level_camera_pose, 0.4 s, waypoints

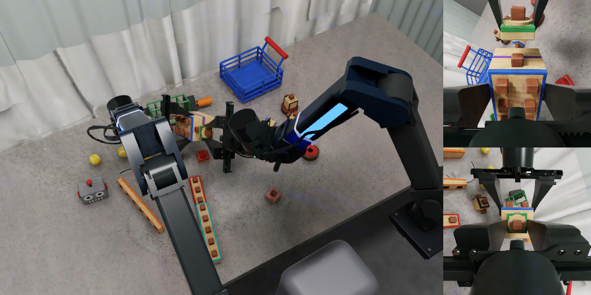R -41 864 678, -67 46 58, 5 -75 66, 31. L -88 903 727, 73 48 47, -6 74 -67, 63. Camera 1037, 0 81 59, 100 1 0
R490716420433546558505425566031 L478726432573548547494574433063

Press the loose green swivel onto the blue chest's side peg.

R487716421432545558507425565000 L479725432574549547494574433023
